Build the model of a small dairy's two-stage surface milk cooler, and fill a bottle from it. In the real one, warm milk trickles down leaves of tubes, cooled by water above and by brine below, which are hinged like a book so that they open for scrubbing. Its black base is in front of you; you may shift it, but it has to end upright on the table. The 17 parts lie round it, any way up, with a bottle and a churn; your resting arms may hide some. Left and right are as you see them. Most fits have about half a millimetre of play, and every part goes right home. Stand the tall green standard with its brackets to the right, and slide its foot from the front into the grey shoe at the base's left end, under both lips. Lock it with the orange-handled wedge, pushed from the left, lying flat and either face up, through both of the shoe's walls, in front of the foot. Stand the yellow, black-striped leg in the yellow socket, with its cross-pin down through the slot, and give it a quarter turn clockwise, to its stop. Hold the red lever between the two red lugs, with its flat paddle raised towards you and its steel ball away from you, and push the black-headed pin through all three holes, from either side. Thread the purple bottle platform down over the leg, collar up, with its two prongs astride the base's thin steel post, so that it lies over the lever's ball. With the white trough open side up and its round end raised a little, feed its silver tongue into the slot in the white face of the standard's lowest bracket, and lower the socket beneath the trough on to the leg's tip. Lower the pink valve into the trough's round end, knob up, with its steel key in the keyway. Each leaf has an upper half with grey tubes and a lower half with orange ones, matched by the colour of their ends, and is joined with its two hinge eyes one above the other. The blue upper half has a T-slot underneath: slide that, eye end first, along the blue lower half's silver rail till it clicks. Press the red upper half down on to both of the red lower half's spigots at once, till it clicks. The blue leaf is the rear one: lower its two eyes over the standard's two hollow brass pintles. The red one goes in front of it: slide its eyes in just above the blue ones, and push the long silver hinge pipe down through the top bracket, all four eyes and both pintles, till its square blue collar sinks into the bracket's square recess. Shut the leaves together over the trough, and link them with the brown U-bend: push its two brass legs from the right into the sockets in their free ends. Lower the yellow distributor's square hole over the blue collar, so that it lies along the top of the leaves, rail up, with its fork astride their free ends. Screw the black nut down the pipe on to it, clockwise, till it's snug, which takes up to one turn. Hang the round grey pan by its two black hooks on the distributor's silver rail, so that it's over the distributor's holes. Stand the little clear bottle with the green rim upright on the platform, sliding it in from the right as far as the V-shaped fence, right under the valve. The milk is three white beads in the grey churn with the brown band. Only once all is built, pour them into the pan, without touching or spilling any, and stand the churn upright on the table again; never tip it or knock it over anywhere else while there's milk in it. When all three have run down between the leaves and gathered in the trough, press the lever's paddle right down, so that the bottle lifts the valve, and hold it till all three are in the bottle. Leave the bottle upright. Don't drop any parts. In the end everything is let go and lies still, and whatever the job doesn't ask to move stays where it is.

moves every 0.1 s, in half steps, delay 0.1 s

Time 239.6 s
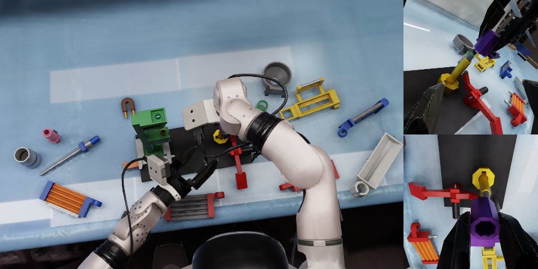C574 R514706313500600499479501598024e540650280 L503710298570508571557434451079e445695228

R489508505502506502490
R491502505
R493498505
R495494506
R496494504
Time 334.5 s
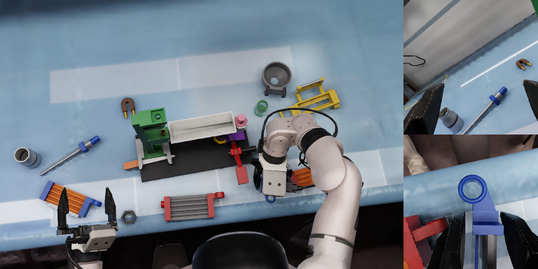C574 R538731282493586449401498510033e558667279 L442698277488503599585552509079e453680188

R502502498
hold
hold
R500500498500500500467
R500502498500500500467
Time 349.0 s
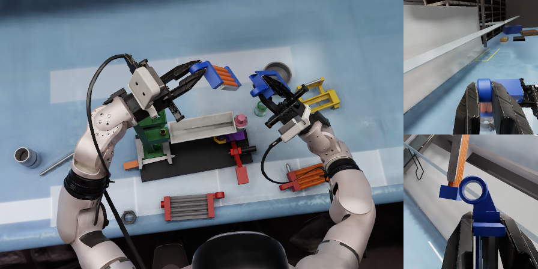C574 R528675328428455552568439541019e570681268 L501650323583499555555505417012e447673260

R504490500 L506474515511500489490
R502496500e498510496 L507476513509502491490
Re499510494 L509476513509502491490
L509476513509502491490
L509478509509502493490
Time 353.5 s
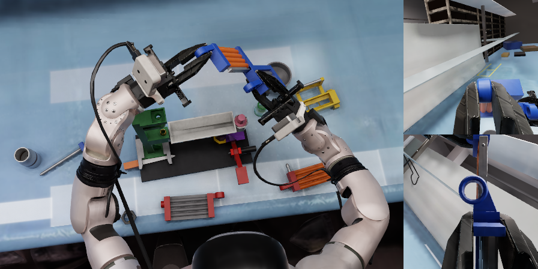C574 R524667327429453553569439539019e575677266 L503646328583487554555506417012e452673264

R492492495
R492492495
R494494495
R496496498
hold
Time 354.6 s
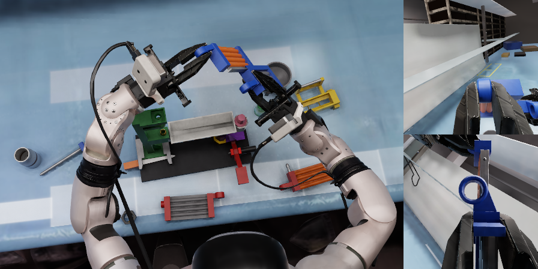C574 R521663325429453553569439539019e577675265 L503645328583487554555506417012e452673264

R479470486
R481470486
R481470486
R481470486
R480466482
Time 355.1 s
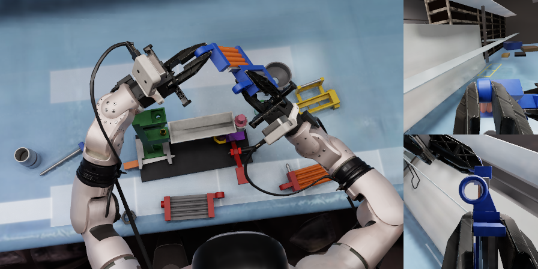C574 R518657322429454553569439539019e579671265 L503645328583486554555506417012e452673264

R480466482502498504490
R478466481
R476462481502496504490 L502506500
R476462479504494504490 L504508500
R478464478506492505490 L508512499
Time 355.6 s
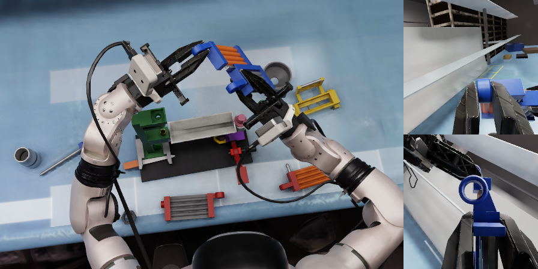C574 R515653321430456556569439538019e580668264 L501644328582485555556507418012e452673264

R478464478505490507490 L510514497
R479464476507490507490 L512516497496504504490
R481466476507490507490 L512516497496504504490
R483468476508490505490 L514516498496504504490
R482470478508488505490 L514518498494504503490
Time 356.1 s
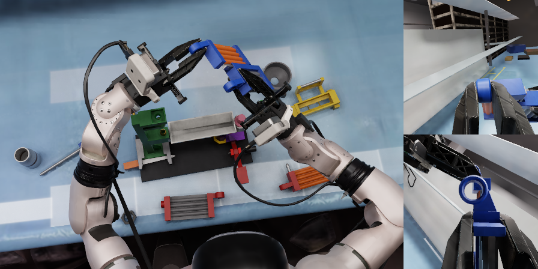C574 R514652321431456558570439537019e581667264 L501643328581483556557507418013e452673263

R482470478507488507490 L514518498494504503490
R484470478507488507490 L514520498494504503490
R484470478509488507490 L514520498494504503490
R484470478509488507490 L514518498496504504490
R484470478510488505490 L514518498496504504490
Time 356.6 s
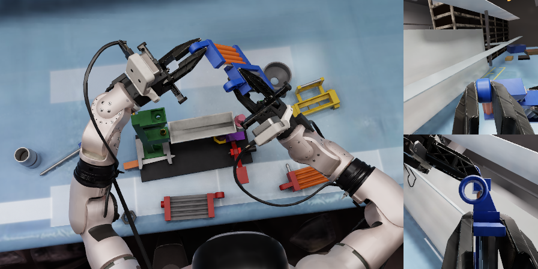C574 R514651320431455557570440538019e581667264 L501643328582485555557507418012e452673264

R491482487506494503490 L506510497
R491486489504494502490 L506510499
R491486489504494502490 L506510499
R493488489504496502490 L506510499
R493488489504496502490 L506510499
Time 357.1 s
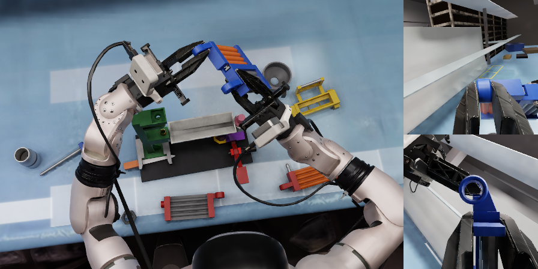C574 R513650319430454555570439539019e580666265 L502644328582485555556507418012e452673264

R493488489504496502490 L506510499
R493488489504494502490 L506510499
R493488489504494502490 L506510499
R493488489504494502490 L506510499
R493488491504496502490 L506510499
R495488491504496502490 L506510499
R493488491504496502490 L506510499
R493488489504494502490 L506510499
R491486489504494502490 L506510499
R489482489504494502490 L506510499
R489480489504496502490 L506512499
R487478489504496502490 L506512499
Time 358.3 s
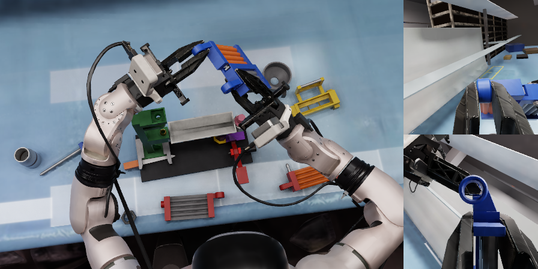C574 R513649319430454555570439538019e580666265 L502643328582484555557507418012e452673264

R489482489504494502490 L506512499
R491484489504494502490 L508514499496502502490
R493486489504494502490 L510516499494504503490
R493486489504494502490 L510516499494504503490
R493486489504494502490 L510516499494504503490
R491486489504494502490 L510516499496504502490
R493486489504494502490 L510516499496504502490
R493486489504494502490 L508516499496504504490
R493488489504494504490 L508518499494502503490
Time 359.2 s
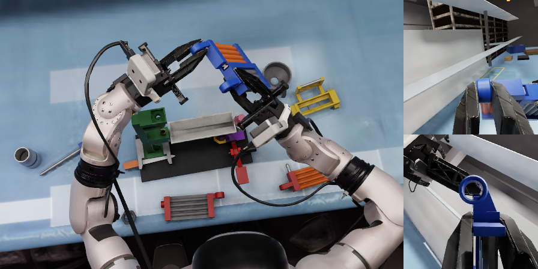C574 R512648319430455555569439538019e580666265 L501643328582483555557507418012e452673264

R493488489504494504490 L510518499494502503490
R493488489504494504490 L510518499494504503490
R493488489502494504490 L510516499494504503490
R493488489502494502490 L510516499494504503490
R491486489504494502490 L510518499494504503490
R489482489504494502490 L510516499496504502490
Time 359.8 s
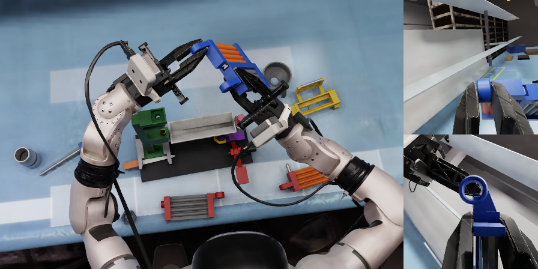C574 R512648319430455555569439538019e580666265 L501643328582483555557507418012e452673264

R487480489504494502490 L510516499496504502490
R487478489504492502490 L510518499494504503490
R489480487504492502490 L510520499494504503490
R489482487504492502490 L512520497494504503490
R491482487506494505490 L512520497494504503490
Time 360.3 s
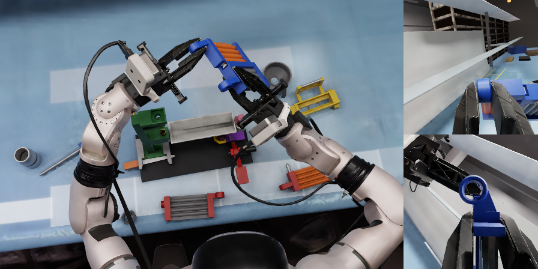C574 R512647319429455555569438538019e580665265 L500642328581482556558508419012e452673263

R491484487506494505490 L512520497494504503490
R491484487504494504490 L512520497494504503490
R489484487504494502490 L512520497494504503490
R489484487504492504490 L512520497494504503490
R491484487504494504490 L512520497494504503490
R491484487506494505490 L512520497494504503490
R491484487506492505490 L512520497494506503490
R491484487504492502490 L512520497494506503490
R492484485504492502490 L512520497494506503490
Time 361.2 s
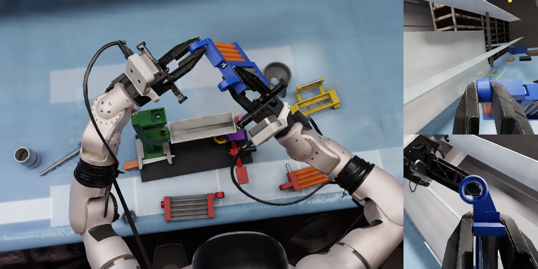C574 R512647319429455555569438538019e580665265 L500642328581482556558508419012e452673263

R492484485504494504490 L513520495494506503490
R491484487504494504490 L512520497494504503490
R496494496 L508512499
R496494496 L508512499
R494490497502496502490 L506512499
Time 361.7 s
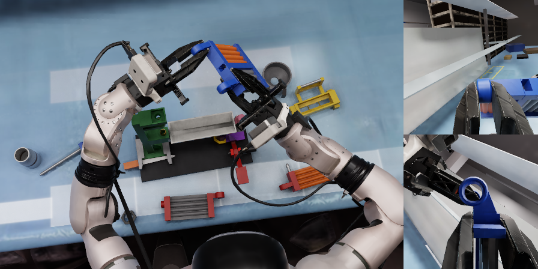C574 R511646318428454552568438539019e580665266 L501644328582484555557507418012e452673264

R492486497502494500490 L506510499
R492486495 L506512499
R496488496 L508512497
R497490494 L509512495496504504490
R497490494 L509512495496504504490
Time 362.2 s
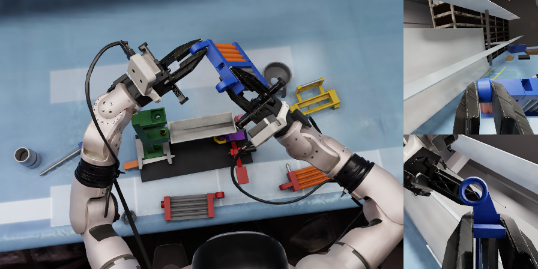C574 R510646318427455552567438540019e580665266 L501643328581484556558507419012e452673263

R497490494 L511512495496504502490
R497490494 L511510495
R497490494 L511510495
R497490494 L508512497496504504490
R497490494 L508512497496504504490
R496490496 L510512497496506502490
R497490494 L511512495498506502490
R497490494 L511512495498504502490
R497490494 L510512497496504504490
R497490494 L508512497496504504490
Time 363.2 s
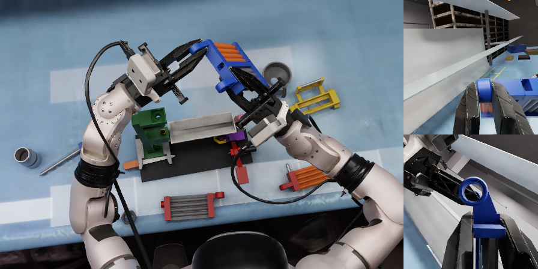C574 R510646318427455552567437540019e580665266 L501643328581484556558507419012e452673263

R497490494 L510514497496504504516
R497492494 L511512495498504502516
R498492496 L508508497498504502512
R504496502 L500504498
R504498502 L500504500
R504498502
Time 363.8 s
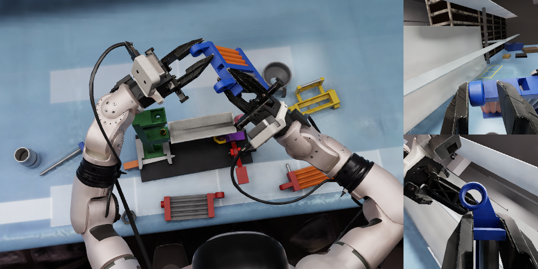C574 R509645317426454550566437541019e580665266 L503645328583485555556506417027e452673264

hold
hold
hold
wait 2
L485500492
L473500487500498498500
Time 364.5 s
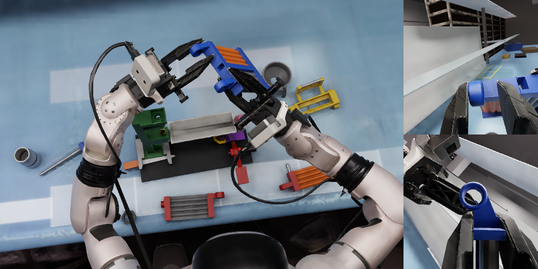C574 R509645317426454549566437541019e580665266 L502645327583486554555507417027e452673263

L468500484
L473494489
R500508504 L475484491505496494500
R499518508496504496490 L475470491511496493500
R499518506496504496490 L473474491509494493500
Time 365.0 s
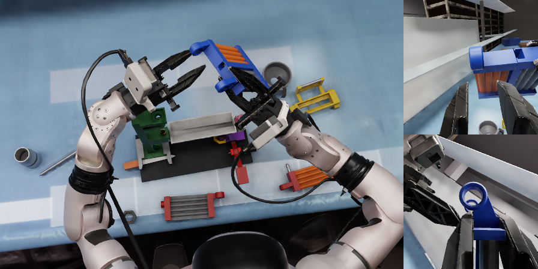C574 R510642317427451548568438540019e579665266 L499649325584490554554505416027e449675261

R500514504 L473474491509494493500
R500510502 L473472491509494493500
R500506500 L473472493509494493500
L478474496509494493500
L482474498509496495500
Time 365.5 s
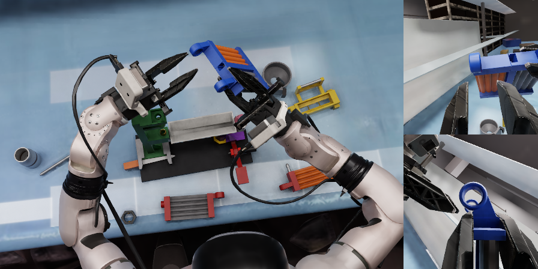C574 R510644317427453550567438540019e579665266 L496649323583489554555505417027e447675259

L486474498509496495500
L486474500509494495500
L486474502509494493500
L486474502509494495500
L490480501505496494500
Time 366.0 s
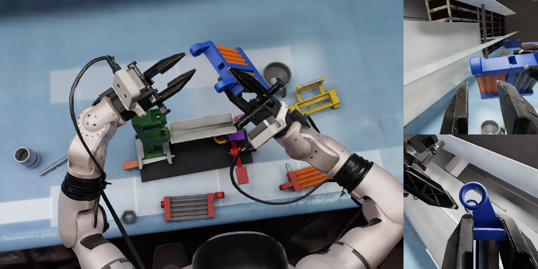C574 R510644317427453550567438540019e579665266 L495647323583487554555506417027e447675258

L494490501
L496492500
hold
hold
hold
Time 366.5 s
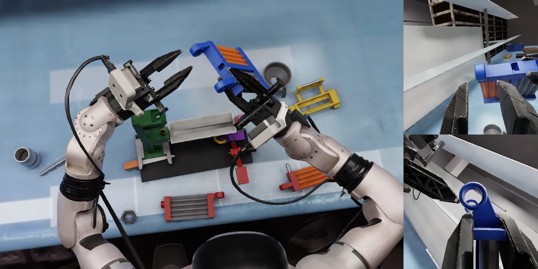C574 R510644317427453550567438540019e579665266 L494646323582485555557506418027e446675257

hold
L483512490498500502500
L466524478495500506500
L451536467491500507500
L448538460491502507500
L459532467493502505500
L459532467493502505516
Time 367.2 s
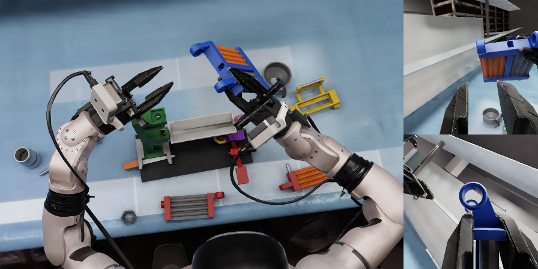C574 R510644317427453550567438540019e579665266 L485652317582491557558504418027e440676250

L454536463493502507516
L446542460491502509508
L450544460493502509515
L454550461493502509515
L456554461491500509508
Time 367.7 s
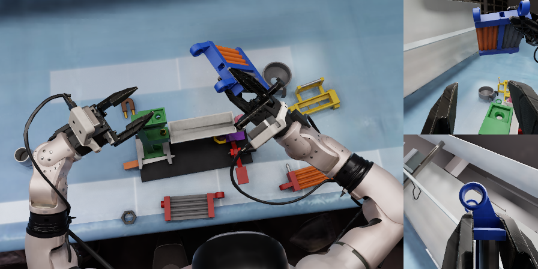C574 R510644317427453550567438540019e579665266 L474662309583500556556502417053e436677240

L464558462493500509515
L472564465493500511515e500520460
L476568465493500511508e504524464
L481572468493500513512
L486576466493500513511
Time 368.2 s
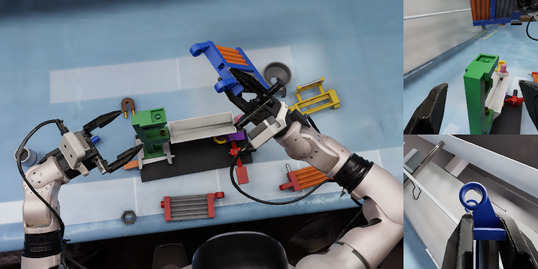C574 R510644317427453550567438540019e579665266 L467676301583509555556500417074e435680230

L491572469493500511506
L494548481495500508500
L496540485495500508500
L494544483493500505500
L494550481491500505500
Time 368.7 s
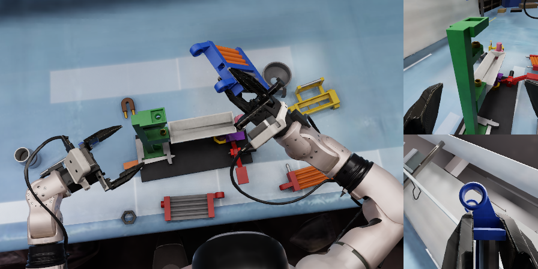C574 R510644317427453550567438540019e579665266 L466687296582516555555501417082e436683225

L494544485493498505500
L495536487493498505500
L495532489494498503500
L497530490494500503500
L497530490494500503500
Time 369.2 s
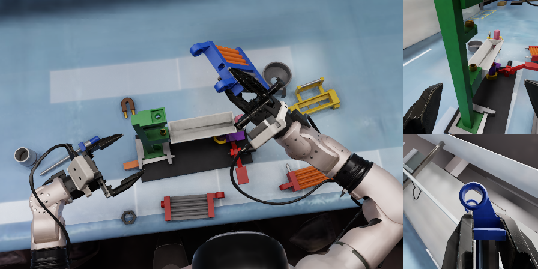C574 R510644317427453550567438540019e579665266 L466693294582519554555501417082e437684223

L495530487492500503500
L495530487492498501500
L495528489494498501500
L497522494
L497518494
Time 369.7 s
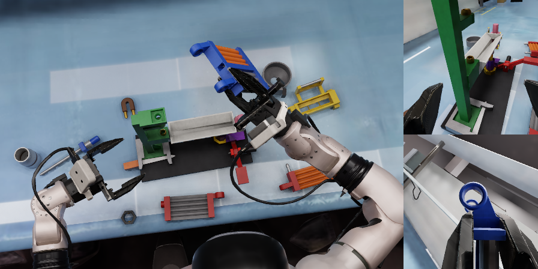C574 R510644317427453550567438540019e579665266 L465696292581521554555500417082e437685222

L499516494
L499514494
L499514494
L499514494
L498510496
L498506498
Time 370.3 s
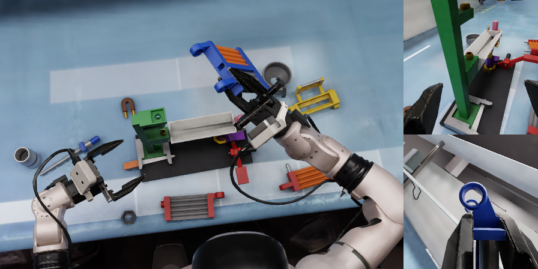C574 R510644317427453550567438540019e579665266 L465697292581522554556499417082e437685221

L498504498
hold
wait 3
R498500502500500498490e500500502
R493504505499498494490e496500504
R485510510500498486490e493500507
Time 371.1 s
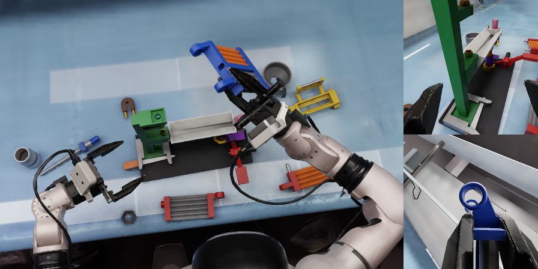C574 R509645317427454550567437540019e579665266 L465698292581522554556499417082e437685221

R476514517500498480490e487502513
R469518523501498474490e482502518
R464528530499498468490e478500522
R464534536496500463490e473498523
R463540540492500459490e469498525
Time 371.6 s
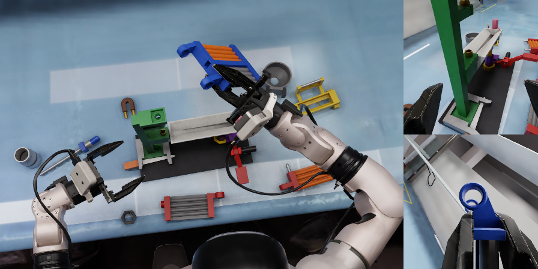C574 R503650322418469548553427543019e576665269 L465698292581522554556499417082e437685221

R465548542487500456490e467498525
R469550543483500456490e463496526
R475554544479500453490e459494526
R480556540473502453490e457492525
R484556532469502454490e453488525
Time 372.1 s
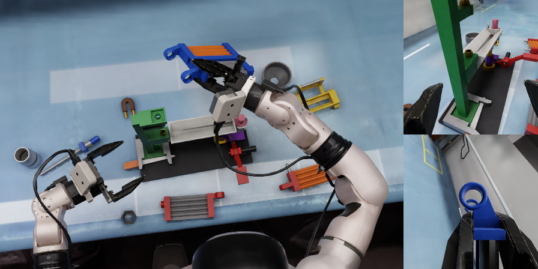C574 R495663329412505548525420554019e568665275 L465698292581522554556499417082e437685221

R487556523465502456490e453486523
R491554511460500459490e451484521
R494550499454500461490e450482519
R495546487452498465490e450482515
R497540475449498466490e450480513
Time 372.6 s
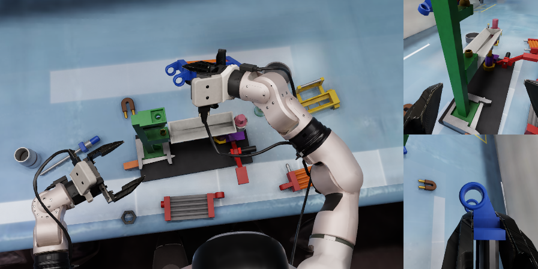C574 R491676331420546538499436577019e557662280 L465698292581522554556498417082e437685221

R498534464451498470490e453480509
R497526455451498472490e455480505
R495518449452496477490e457480503
R494510449454496481490e460480502
R497506449458496483490e466482500
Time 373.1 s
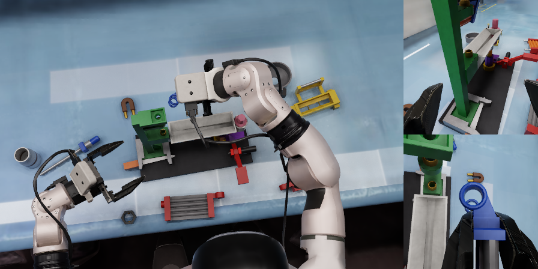C574 R490683322431572512486471595019e547659281 L465698292581522554556499417082e437685221

R495502453463496486490e470486499
R496498459471498489490e476488499
R496496467479498492490e482490498
R498494480487498493490e488492499
R497494488494498495490e492492499
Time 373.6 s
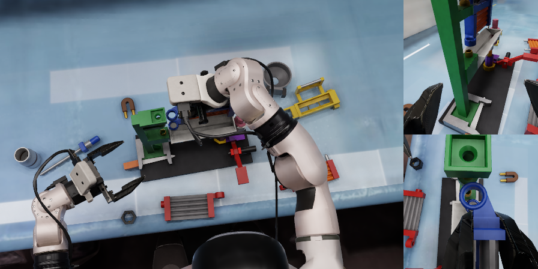C574 R489683313437577493483495598019e542656281 L465698292581522554556499417082e437685221

R498496496
R498496496
R498498496
R498498496
R498498496
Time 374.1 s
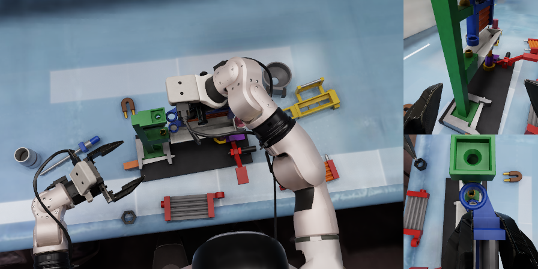C574 R489683313438578491483497598019e541656281 L465698292581522554556499417082e437685221

hold
hold
R502500502
R504502502498502498490
R504502502
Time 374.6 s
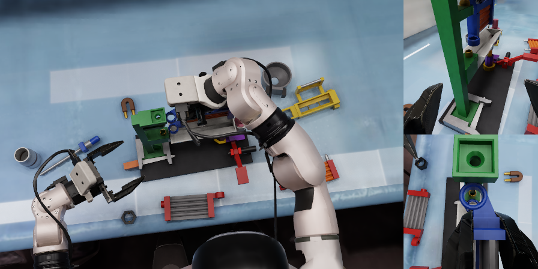C574 R489683312438578491482497598019e541656281 L465698292581522554556499417082e437685221

hold
hold
hold
R492502499
R482500498
R486500498
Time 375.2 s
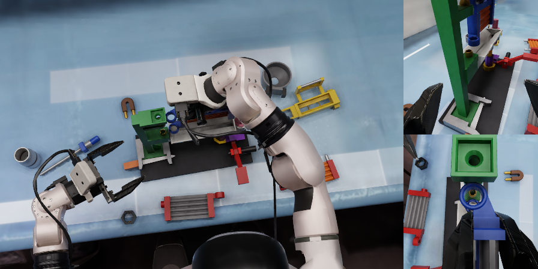C574 R488683312439579491482498598019e540655281 L465698292581522554556499417082e437685221

R490502501
R488502501
R488502501
R486500498
R486500500500502500490
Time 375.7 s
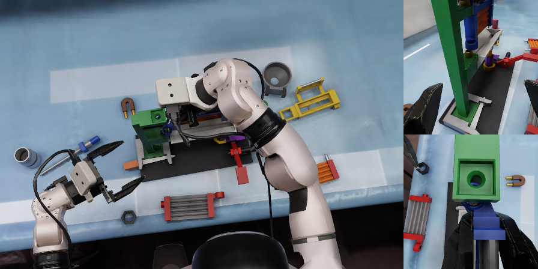C574 R485683311439578490482499598019e537654280 L465698292581522554556499417082e437685221

R486500498
R492502501
Re502490500
Re502490500
hold
